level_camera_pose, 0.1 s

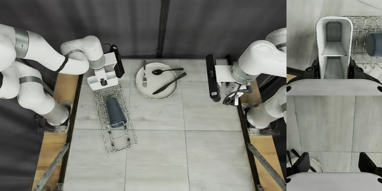R 341 697 326, 5 100 4, -2 4 -100, 89. L -213 868 481, -2 100 -2, 29 -1 -96, 44. Camera 984, 0 91 41, 100 0 0
R585674331505600504498504400089 L447717370498600498529499404044

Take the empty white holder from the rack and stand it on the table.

L454709367500600500525500403000
